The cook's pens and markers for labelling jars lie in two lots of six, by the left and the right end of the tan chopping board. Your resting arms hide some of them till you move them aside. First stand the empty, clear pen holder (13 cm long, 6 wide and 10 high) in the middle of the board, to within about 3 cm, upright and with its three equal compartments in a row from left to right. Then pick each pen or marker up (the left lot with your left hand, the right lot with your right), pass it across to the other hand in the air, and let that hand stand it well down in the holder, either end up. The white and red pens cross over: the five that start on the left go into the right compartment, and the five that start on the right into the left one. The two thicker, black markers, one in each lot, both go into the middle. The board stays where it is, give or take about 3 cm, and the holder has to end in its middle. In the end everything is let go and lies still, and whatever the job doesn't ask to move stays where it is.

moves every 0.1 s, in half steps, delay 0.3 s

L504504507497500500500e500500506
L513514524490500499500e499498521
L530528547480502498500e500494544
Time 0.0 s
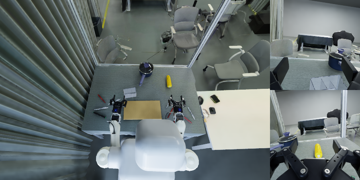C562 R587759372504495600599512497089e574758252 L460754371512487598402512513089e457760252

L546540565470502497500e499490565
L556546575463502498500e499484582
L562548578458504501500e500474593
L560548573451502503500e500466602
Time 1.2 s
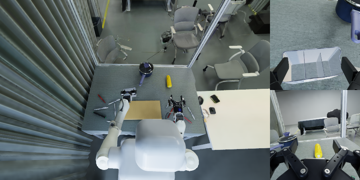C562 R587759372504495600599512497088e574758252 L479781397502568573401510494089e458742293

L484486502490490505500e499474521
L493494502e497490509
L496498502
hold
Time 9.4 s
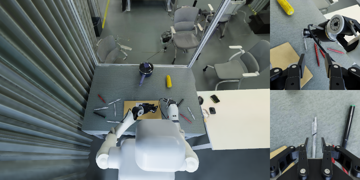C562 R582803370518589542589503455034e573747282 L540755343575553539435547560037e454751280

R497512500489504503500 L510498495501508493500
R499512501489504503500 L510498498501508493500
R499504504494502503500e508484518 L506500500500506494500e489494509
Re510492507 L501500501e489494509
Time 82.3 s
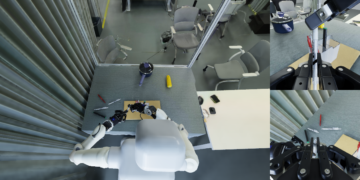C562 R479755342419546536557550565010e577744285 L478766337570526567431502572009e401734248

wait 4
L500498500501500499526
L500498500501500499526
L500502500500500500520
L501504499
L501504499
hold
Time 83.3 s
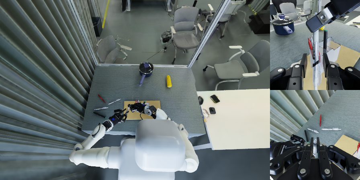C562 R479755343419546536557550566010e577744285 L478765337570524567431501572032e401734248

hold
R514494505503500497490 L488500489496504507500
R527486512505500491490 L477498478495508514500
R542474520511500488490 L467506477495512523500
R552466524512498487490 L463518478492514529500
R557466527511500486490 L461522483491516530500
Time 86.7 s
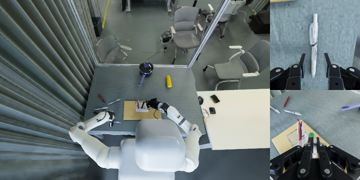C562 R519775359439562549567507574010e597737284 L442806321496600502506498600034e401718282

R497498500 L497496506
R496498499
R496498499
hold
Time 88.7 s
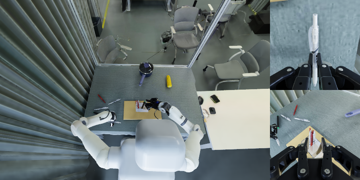C562 R514761353433559546566517573036e599736283 L443808321495600501507499600010e403713288

R450492483493500510500 L536454512512478470492
R449494482492500512500 L539460512511478471492
R449496482490500510500 L543464510509478470492
R449496484490500510500 L546466513510478469492
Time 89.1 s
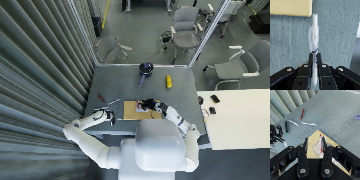C562 R505757350429556543564526572037e594738285 L448796324515598510489492599010e397707282

R450498483490500510500e457520496 L546470513509476470492
R451500484492500512500e457522493 L548470513509476470492
R453500486492502512500 L548470513509478470492
R456498488490502510500 L547470514509478470492
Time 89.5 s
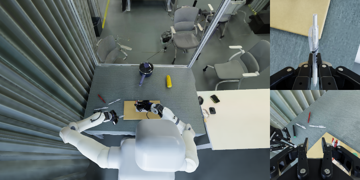C562 R494756347425553540562535570037e587741285 L457788327534591522470489595009e394706278

R461498488492500509500 L544466514511478471492
R467500491492500512500 L544464514510478469492
R473502491493500510500 L541462514510478469492
R479500494495500506500 L536464515509480473492
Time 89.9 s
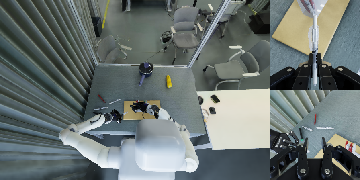C562 R485755344421549538560543568037e579744284 L467781331548580536452490587009e393707275

R487500496 L524476506505488483492
R494500500 L519478507504488482492
L517474511505484477492
L514480508505486483492
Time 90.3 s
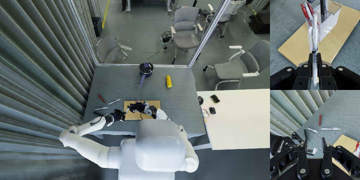C562 R480755342419546536557549566037e576745283 L474774334557566549438495578009e393710273

L511484505503494491492
L510484504
L509484505
L507486507
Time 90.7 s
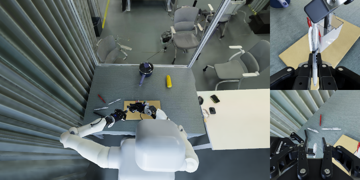C562 R479755342419546535557549566037e575746283 L477769336559558557431500572009e393711272

L507486507
L507484507
L507484507
L506488505
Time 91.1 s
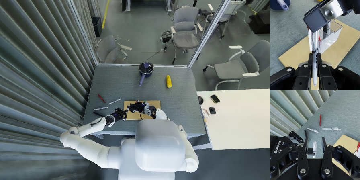C562 R479755342419546535557549566037e575746283 L478766337559557557431501572009e393711272

R500500500500500500462 L506494503
R500500500500500500462 L504496501
R500500500500500500475
R500500500500500500490
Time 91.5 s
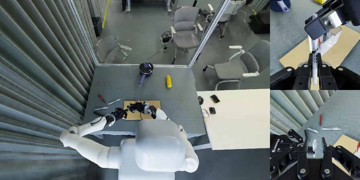C562 R479755342419546535557549566031e575746283 L479765338559557557431501572009e393711273

R500500500500500500490
R501500499500500500490
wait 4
L500500500501500499526
L500500500501500499526
L499502499500500500520
L499504499
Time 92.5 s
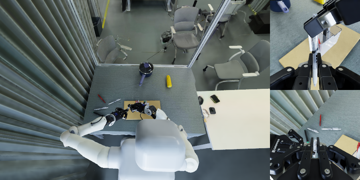C562 R479755342419546536557549566010e575746283 L479764338560557557431501572012e393711273

hold
hold
hold
R513494507503500497490 L487494493499500504500
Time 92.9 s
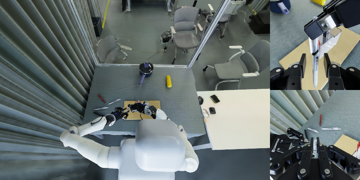C562 R479755342419546535557549566010e575745283 L479764338560556557431501572034e393710273

R527488512505500494490 L476486485497502506500
R546478521510500490490 L459498503497504511500
R557470524511500488490 L447516524496504516500
R562468528512502487490 L446526540496502516500
R562468528512502487490 L452530542496502516500
R563470529512500487490 L457534542496504516500
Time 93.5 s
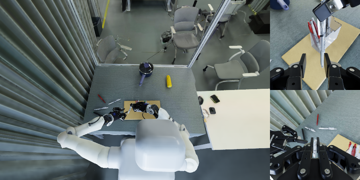C562 R486753344421549537559544568010e580743285 L474764337558561554433499574034e391707271

R564472528512500487490 L462534543496506516500
R564474528512500487490 L460534545495504517500
R564476528512500487490 L460534545496504516500
R567482528512502487490 L463534545495504514500
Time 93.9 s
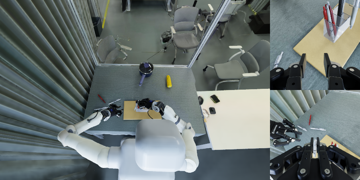C562 R500747350427554541563531571010e589738287 L463772346552570549436493577034e393707275

R567488528512502487490 L462536543495504514500
R564504525512500487490 L463534545496504516500
R563516527514500485490 L460534545496504516500
R541542517507502490490 L463534545496506516500
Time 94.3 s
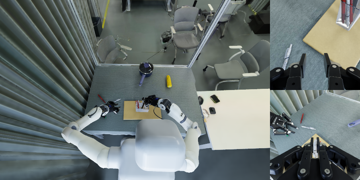C562 R511744354431557545565520573010e597733288 L456779353546577545439490579034e396708280

R520562508503502494490e499520477 L462534543496504516500
R506572500e491528475 L464534543496504516500
R501570499 L464536543496504516500
R501568501 L467536541495504514500
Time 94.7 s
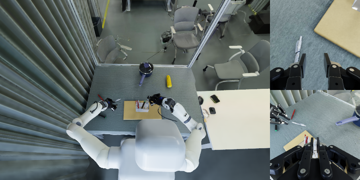C562 R522750358436559550566509575010e602731285 L448787362538583541444486582034e401711287

R501562501 L471534536495504514500
R500536500 L485518524497502509500
R500530500 L491518519497504509500
R500530503 L486522517497504511500
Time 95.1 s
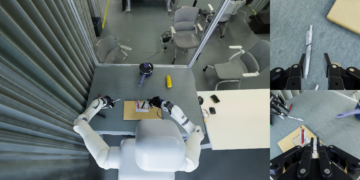C562 R522763359436559550566509574010e601736281 L440795370530588536448483584034e409713294

R500530500 L491518516497502509500
R499522501 L493516510497502509500
R500518503 L495516506499504510500
R501518501 L499514504497504509500
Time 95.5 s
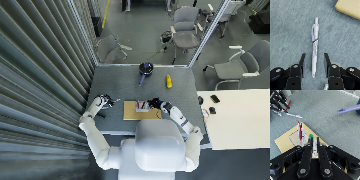C562 R522770359436559550566509574010e599738280 L437800373524591533452481586034e415715299

R500514500 L497510506497502506500e520494516
R499514501 L500510506499502504500e519492515
R499514501 L497510506499502507500
R501514501 L500512503499502507500
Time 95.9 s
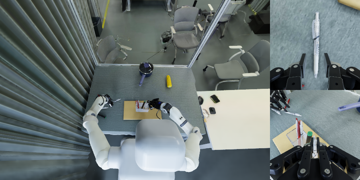C562 R523774359437559550566509574010e599738280 L437804374519593531455481587034e420716302

R500510500 L501508501
R499504501
hold
hold
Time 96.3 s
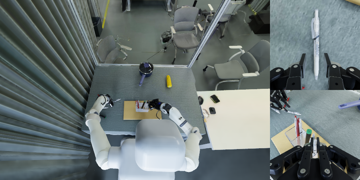C562 R523776359436559550566509574010e598739279 L436806375516594530457480588034e424716304

hold
R500500500501500501514 L499508501
R500500500500500500513 L499518501
R506486497500500500510 L500524497
R510468495 L501522496
R513456493 L501516499500500500481
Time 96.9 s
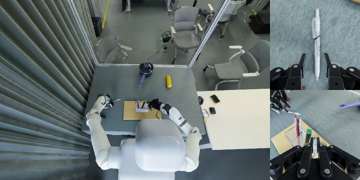C562 R522777359436559550566509574016e598739279 L436807375516594530457479588034e425717304

R511452491499500501500 L501512499500500500481
R500452489496500504500 L501506499499500501473
R490454488495502509500 L501504499499500501483
R476460485495500509516 L500484500500500500492
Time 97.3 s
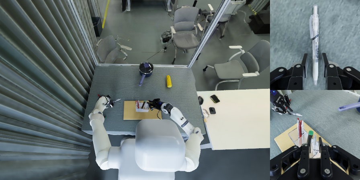C562 R524771357436559549566510575022e600738279 L436810375516594530457479588022e429720305

R468468484495500509516 L500464500501500499492
R457472484493500510510 L505444494507498487492
R456478486493500510500 L514434485511496477492e413446473
R453482486495500509500 L518442470512494473492e415452461
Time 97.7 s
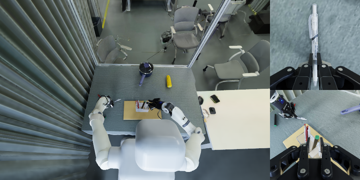C562 R521763354433558547566516574031e601737279 L437809374515594529457480588009e427719304

R451486484495500509500 L524452460512496476492
R449488484493500510500 L533464451511496474492
R450490486493500510500 L537470447511496474492
R451492484493500510500 L537478444511494474492
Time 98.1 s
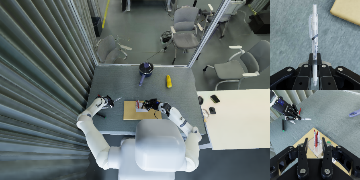C562 R512759351430556544565524572037e597739280 L441798370529588537451480585009e411710298

R450494483492500509500 L539480444511494474492
R449496484492498509500 L538482442509496473492
R449496484495498509500 L539484444509496473492
R452496487495500509500e459518497 L538486442511494474492
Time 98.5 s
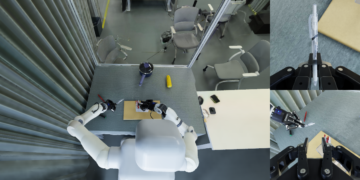C562 R502757348427553542563531571037e590742282 L449791360543578546445482582009e401708288

R452498487492500509500e457518496 L541484442511496474492
R453498489490502510500 L541482442509496476492
R456498488493502510500 L542480446509496476492
R461498488493500510500 L544478448511496474492
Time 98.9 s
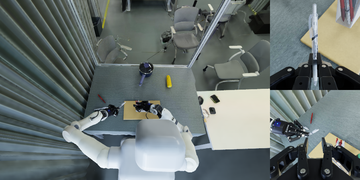C562 R492756345423551539561538570037e583744282 L457787349556563554439487578009e396709279

R466500490492500509500 L544474451509494473492
R473500494493500507500 L541470459509496473492
R476500494496500504500 L537468469509496476492
R487500496 L522480482505496486492
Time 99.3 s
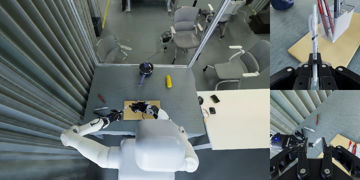C562 R483756343420548537558546567037e576747281 L466782339564547560435492575009e394711273

R494500497 L520478491507498484492
L518470501509496481492
L516478501507496484492
L511482503503500491492
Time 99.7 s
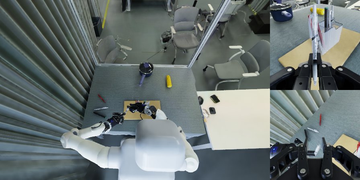C562 R479756342419546535557549566037e573747281 L472776334569533565432498573009e393714270

Re510494507 L509484505
Re510494507 L507482507
R503498503 L504484507
L504484507
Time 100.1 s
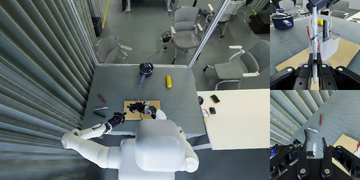C562 R479756342419546535557550566037e573747282 L475772334570525567431501572009e394715270

L504484507
L504482507
L502488507
R500500500499500501462 L500492506
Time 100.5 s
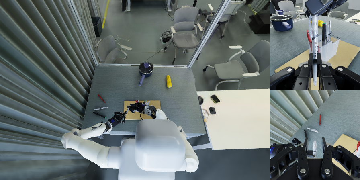C562 R480756342419547536557549566037e574747282 L476770334571525566431501573009e394714270

R500500500499500501462 L500496503
R500500500500500500476 Le500504492
R501500501500500500490 Le500504492
R500502500500500500490
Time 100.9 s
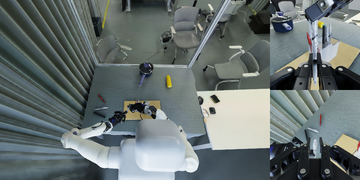C562 R479755342419546535557550566017e574746282 L477768335570525566431501573009e394714271

R500502500500500500490
hold
hold
hold
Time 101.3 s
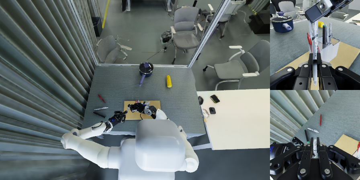C562 R479755342419546535557550566011e574746282 L477768335570525567431501572009e394714270

hold
L500498500500500500527
L500498500500500500527
L500500500500500500520
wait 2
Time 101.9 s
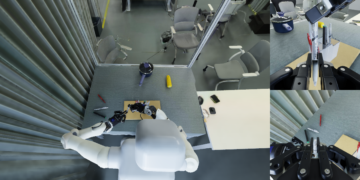C562 R479756342419546535557550566011e574746282 L477768335570525567431501572022e393714270

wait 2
R514492505503500497490 L486500492497494500500
R527486509505500494490 L473496482494488500500
R539478517508500491490 L456504494489478500500
R544474520508500488490 L442514511486472500500
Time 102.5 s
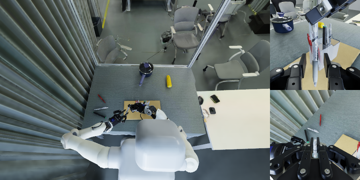C562 R480756342419546535557549566011e575746283 L476768335570525567430501572034e393714269

R549472521510502490490 L441520524484472502500
R547472520510500490490 L446524531484472502500
R547476520508500488490 L447524535486472500500
R549474521511500488490 L449526537486472500500
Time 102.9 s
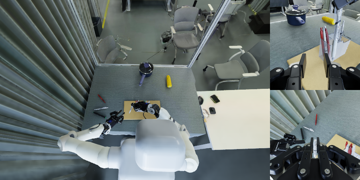C562 R488752345422550537560542568011e580744285 L467769336558531575420507559034e391712266

R549476518511500488490 L452526540486472500500
R550476520510500490490 L452526540486472500500
R549478521510500490490 L452524540486472500500
R550482520510500487490 L453524541486472500500
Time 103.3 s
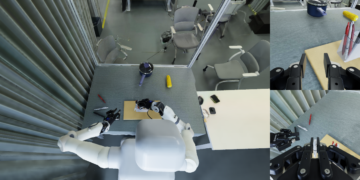C562 R497748348426554540563533571011e587740287 L455775344541540582409512540034e391712266

R550486520510500487490 L453524541486472500500
R552488521510500490490 L453524541486472500500
R551498518510500490490 L453522541486472500500
R551506518511500488490 L453522541487470502500
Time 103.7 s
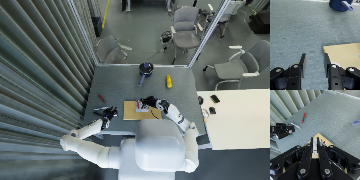C562 R508745352431558544565523572011e593735288 L445781352524550583403515519034e393715268

R539524515510500490490 L453522541487470502500
R526540511505500491490 L454524542487472499500
R510554501 L453522544487472499500
R503554500 L453522541486472500500
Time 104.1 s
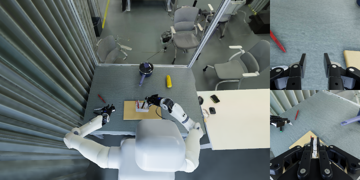C562 R517746355436560548566512574011e599733287 L434786359505559581401515496034e396718272

R500556497 L456522541486472500500
R499554499e488524481 L456524541486472500500e535522533
R499556499e487524482 L457524539487472499500e541524536
R499550499 L463526534487472499500
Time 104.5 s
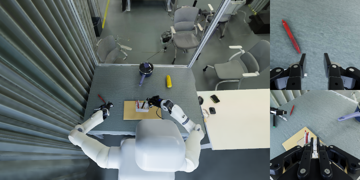C562 R520756356437561549566509574011e600734284 L423792367489567573404513474034e401721278

R499532499 L479516522492482500500
R499528499 L488514519493484499500
R497530500 L483520515490480499500
R497528497 L489514514492482500500
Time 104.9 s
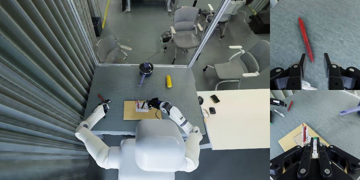C562 R520766356438561549566509574011e599738281 L414797374476574563411509455034e409725285

R497522497 L495512511492484500500
R497520500 L496514507492482500500
R499518499 L497514506493484499500
R499512499 L502512504496488499500
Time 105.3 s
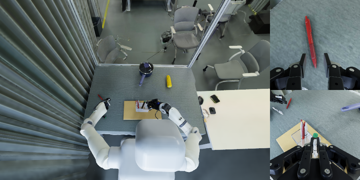C562 R520771356437561549566509574011e598739279 L411801376468577555417506444034e415726290

R497512500 L500510503494490500500
R497512500 L501514501494490500500
R497514500 L501514501494490500500
R500510500 L506510500496492499500
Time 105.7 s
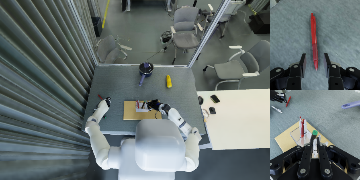C562 R520775356438561549566509574011e597740279 L410804377462580546424502435034e422727295

R499504499 L504502501
hold
hold
hold
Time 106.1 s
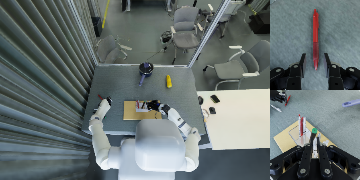C562 R520777356437561548566509574011e597740279 L410806377460581542428501431034e426728298

R499498501501500501514 L500508500
R499498501500500500513 L500518500
R503486497500500500510 L503522500
R507472493 L503520500
R511464494 L503514500500502500482
